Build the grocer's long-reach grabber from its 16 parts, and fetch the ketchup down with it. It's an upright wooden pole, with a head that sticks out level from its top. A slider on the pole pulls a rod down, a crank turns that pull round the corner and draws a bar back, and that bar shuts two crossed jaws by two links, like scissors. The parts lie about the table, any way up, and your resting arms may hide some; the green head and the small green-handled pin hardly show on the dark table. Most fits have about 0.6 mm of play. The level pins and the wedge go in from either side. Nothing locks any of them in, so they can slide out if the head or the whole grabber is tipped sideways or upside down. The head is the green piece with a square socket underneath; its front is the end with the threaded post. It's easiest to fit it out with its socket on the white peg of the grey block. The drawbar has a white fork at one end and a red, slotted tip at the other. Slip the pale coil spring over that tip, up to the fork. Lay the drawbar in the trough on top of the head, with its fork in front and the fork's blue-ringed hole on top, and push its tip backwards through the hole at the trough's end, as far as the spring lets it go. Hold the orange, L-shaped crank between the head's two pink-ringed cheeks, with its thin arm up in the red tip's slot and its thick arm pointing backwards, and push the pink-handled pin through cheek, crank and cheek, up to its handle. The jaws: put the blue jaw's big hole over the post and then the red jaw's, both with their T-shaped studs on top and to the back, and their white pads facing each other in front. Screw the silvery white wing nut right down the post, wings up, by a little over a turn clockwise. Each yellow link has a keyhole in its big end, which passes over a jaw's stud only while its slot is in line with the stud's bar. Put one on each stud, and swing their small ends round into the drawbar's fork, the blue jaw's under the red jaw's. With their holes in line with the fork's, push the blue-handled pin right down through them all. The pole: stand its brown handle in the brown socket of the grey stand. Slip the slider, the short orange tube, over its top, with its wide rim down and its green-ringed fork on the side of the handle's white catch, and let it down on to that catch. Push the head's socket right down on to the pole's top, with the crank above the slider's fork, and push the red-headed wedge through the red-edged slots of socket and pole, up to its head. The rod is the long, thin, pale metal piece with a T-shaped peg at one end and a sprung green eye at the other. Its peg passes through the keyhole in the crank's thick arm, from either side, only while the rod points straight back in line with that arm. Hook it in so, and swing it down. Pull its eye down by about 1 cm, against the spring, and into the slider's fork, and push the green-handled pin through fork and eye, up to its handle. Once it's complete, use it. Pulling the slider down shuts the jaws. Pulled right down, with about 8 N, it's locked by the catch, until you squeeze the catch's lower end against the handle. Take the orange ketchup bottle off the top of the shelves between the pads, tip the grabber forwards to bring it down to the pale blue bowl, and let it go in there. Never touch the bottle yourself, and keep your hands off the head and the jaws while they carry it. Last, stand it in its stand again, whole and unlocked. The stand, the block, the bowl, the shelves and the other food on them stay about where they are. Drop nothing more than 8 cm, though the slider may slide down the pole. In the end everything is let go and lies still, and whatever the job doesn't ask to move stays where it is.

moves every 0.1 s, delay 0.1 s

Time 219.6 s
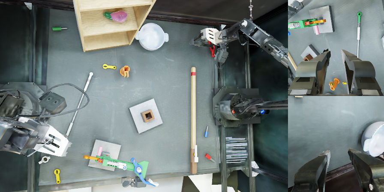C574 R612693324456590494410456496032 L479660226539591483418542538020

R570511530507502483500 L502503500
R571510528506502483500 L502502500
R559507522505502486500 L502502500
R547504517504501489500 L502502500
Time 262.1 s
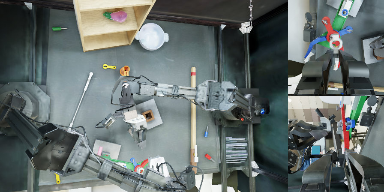C574 R545671213522512403492599510018 L547668194499600501487499599008

L502493500
L502494500
L502493500
L502494500
L502493500
L501493499
L502493500
L502494500
L502493500
L502493500
L502493500
L501493500
L502493500
L502494500
L502494500
L502494500
L501495500
L502495500
L501495500
L501494500
L501495500
L501494500
L501495500
L501495500
L501495500
L501495500
L501495500
L501495500
L500495499
L501495500
L501494500
L501495500
L501496500
L501496500
L500498500
L499501499
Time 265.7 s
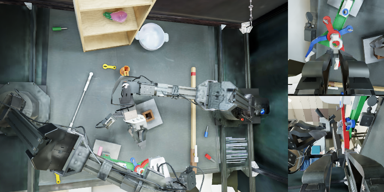C574 R545671213522512403492599510018 L547668194499600500487500599008

L498506498499499499492
L497509497
L497505498
L496501498
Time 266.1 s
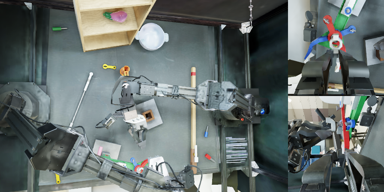C574 R545671213522512403492599510018 L548671193499600500486500599008

L497496499
L497494500
L497494500
L497494500
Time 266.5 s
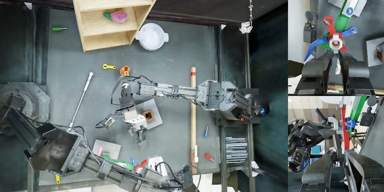C574 R545671213522512403492599510018 L548673193500600500486500599008

L497494500
L497493500
L497494500
L497493500
L497493500
L497493500
L497493500
L498495500
L499498500
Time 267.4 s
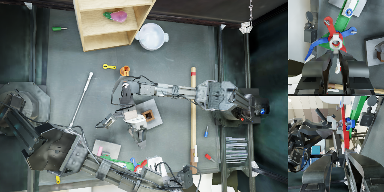C574 R545671213522512403492599510018 L547672193500600499486501599008

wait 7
L500501500
L500502500
L500505500
L500507500500499501492
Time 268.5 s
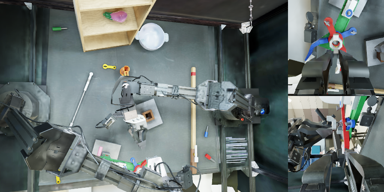C574 R545671213522512403492599510018 L547672193500600499486501599008

L500507501
L500505500
L501505501
L501504501
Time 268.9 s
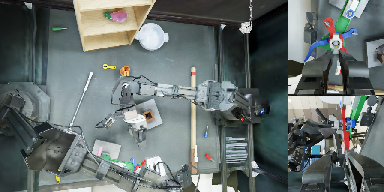C574 R545671213522512403492599510018 L547673193500600499485501599008

L500503500
L501503501
L501503501
L500504501
L500503501
L501503501
L501503501
L501503501
L501503501
L501503501
L501503501
L500502500
L500502500
L501502501
L501502501
L500502500
L500502500
L500502500
L501502501
L501502500500507501492
L500502499500514501492
L501503497500524500492
L501504495500531500492
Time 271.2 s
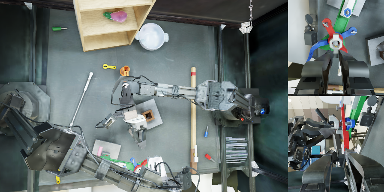C574 R545671213522512403492599510018 L547673193500600499492501600008

L500504493500536500492
L499503492500537500492
L498504492501537501492
L498505492501538501492
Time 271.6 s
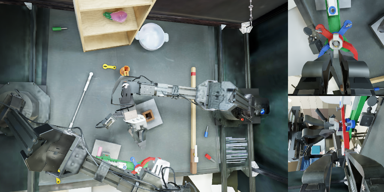C574 R545671213522512403492599510018 L547673192500600499534501594008

L498504493501538500492
L497504494500537500492
L496504495500537501492
L495503496501536501492
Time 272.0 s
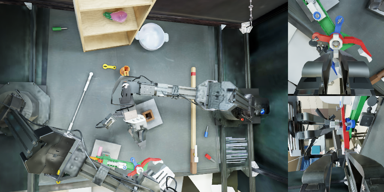C574 R545671213522512403492599510018 L546674189499600499574501568008

L495501498500536500492
L495501499500537500492
L495500499500537500492
L495501500500536499492
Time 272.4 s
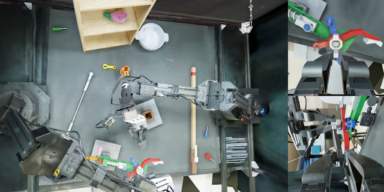C574 R545671213522512403492599510018 L544675188498600500598502521008

L495500501500536499492
L496500502500537500492
L496501502500537500492
L496500502500536499492
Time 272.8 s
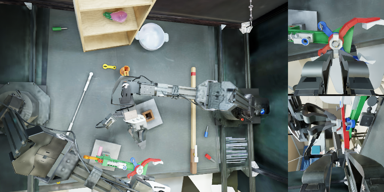C574 R545671213522512403492599510018 L542675188498600501598502480008

L496500501500529499492
L498501502500523500492
L499500501499513500492
L500500500499505500492
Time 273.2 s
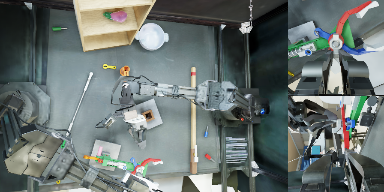C574 R545671213522512403492599510018 L540675188498600502583503444008

hold
hold
hold
L501500500500501499540
L501500500500501499540
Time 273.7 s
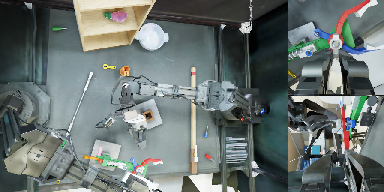C574 R545671213522512403492599510018 L540675188499600502581502441012

L500499500500501500540
L499500501500501501521
L499499501500500500508
hold
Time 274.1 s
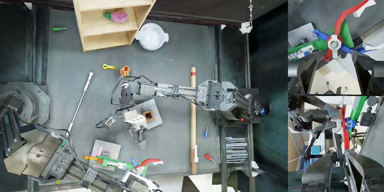C574 R545671213522512403492599510018 L541675188499600502580502440056

hold
hold
L498498501
L499498500
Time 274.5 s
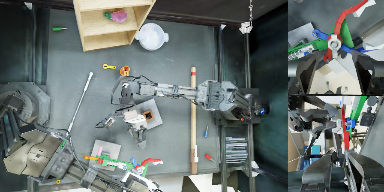C574 R545671213522512403492599510018 L541675188499600502580501440057

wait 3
L501499502
L502499504
L504497507
L506496510500498500500
L506496510500485500500
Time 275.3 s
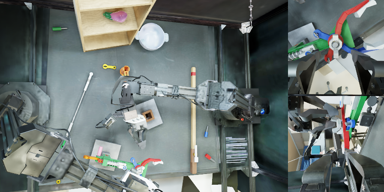C574 R545671213522512403492599510018 L540675189499600502580502440057

L507495508499473500500
L506496504500457499500
L505498502500446499500
L504502501500442500500
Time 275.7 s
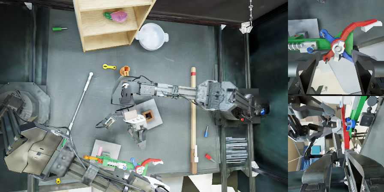C574 R545671213522512403492599510018 L541673191499600501597501477057

L504505500500441501500
L504505500500440501500
L505505501500441500500
L505505502500440500500
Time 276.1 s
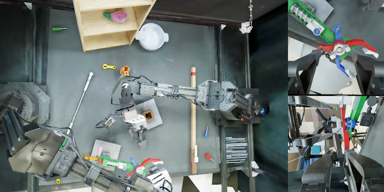C574 R545671213522512403492599510018 L541672191499600500590501543057

L505505501500440500500
L506505501500440500500
L506504501500440500500
L506505502500440500500
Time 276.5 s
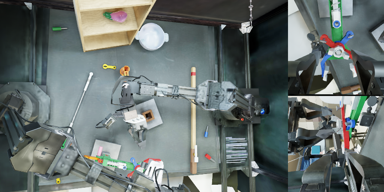C574 R545671213522512403492599510018 L541672191499600499524501597057

L506505502500441500500
L505505502500441500500
L503506503500440501500
L503504504500440500500
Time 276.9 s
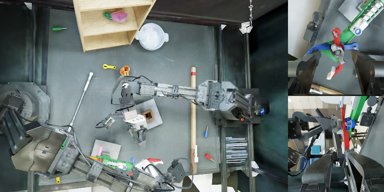C574 R545671213522512403492599510018 L542673191500600499458501591057

L503502504501441500500
L502499504501441500500
L502500505501441500500
L502500505501440500500
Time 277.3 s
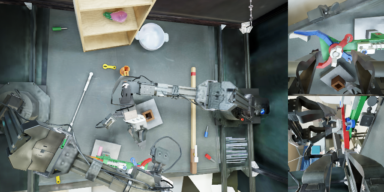C574 R545671213522512403492599510018 L542674191500600499406501535057

L502500505501440500500
L501501505501442500500
L501501504501443500500
L500501503501454500500
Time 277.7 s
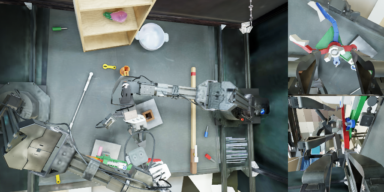C574 R545671213522512403492599510018 L542674191501600500409501458057

L499502502501465500500
L499501501501481500500
L499502500501493500500
hold
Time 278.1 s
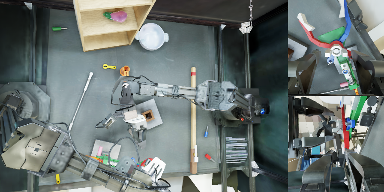C574 R545671213522512403492599510018 L542674192501600501440501420057

hold
L498501500
L498501500
hold
L499502500
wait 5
L499501500500500501472
L499501499500500501472
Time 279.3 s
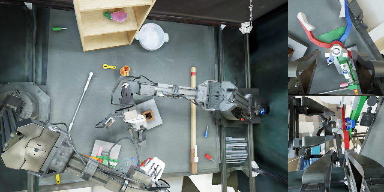C574 R545671213522512403492599510018 L542674192501600501440502420057

L500500499500500500484
L500500499500500500489
L500500500500499500489
L500500500500500500489
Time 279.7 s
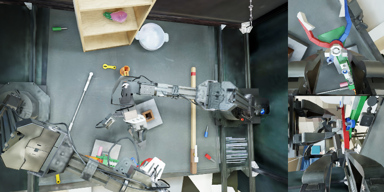C574 R545671213522512403492599510018 L542674192501600501440502420041

hold
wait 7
L500500500500510500490
L500500499500520500490
L501500500500535500490
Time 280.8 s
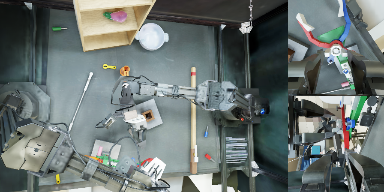C574 R545671213522512403492599510018 L542674192501600501434502425041

L500501500500546501490
L501501501500551501490
L502503501500552501490
L502504501500552501490
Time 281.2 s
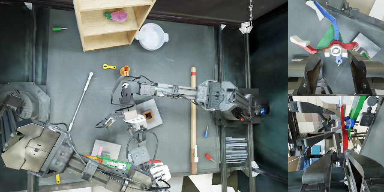C574 R545671213522512403492599510018 L542673192502600501403502475041

L502503501500552501490
L502503501500552501490
L502504502500552501490
L502504501500553501490
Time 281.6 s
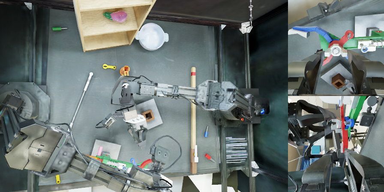C574 R545671213522512403492599510018 L542674192502600500406502535041

L502504501500553501490
L502504501501552502490
L502504501501552501490
L502504501500553501490
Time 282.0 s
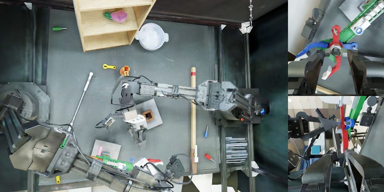C574 R545671213522512403492599510018 L542674192501600499451502587041

L502504500500553501490
L501504499501553501490
L501503499501553501490
L500503498500553501490
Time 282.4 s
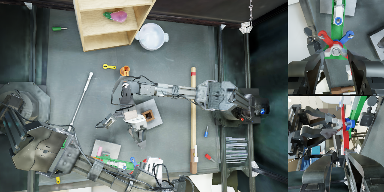C574 R545671213522512403492599510018 L543674193500600499527501596041

L501503498500553501490
L500503498500553500490
L501504498500553500490
L500503498500553500490
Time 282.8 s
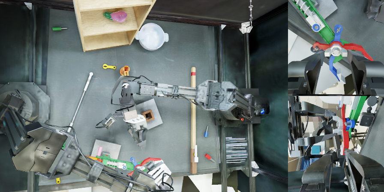C574 R545671213522512403492599510018 L543675192499600500578501563041

L500501499500552500490
L500501500500542500490
L500501500500532500490
L499501500500518500490
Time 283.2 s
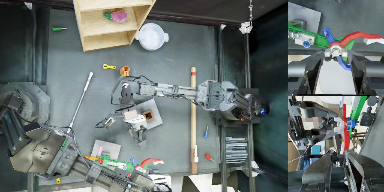C574 R545671213522512403492599510018 L543675192498600501600502498041

L500501500500507500490
hold
hold
hold
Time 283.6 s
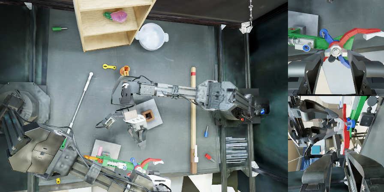C574 R545671213522512403492599510018 L543675192499600501599501487041

hold
hold
hold
L500501500500500500514
L500501500500500500514
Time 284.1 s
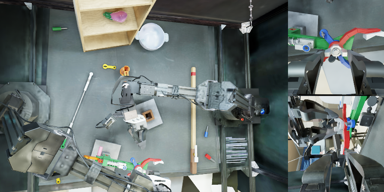C574 R545671213522512403492599510018 L543675192499600501599502487042

L500500500500500500510
hold
hold
hold
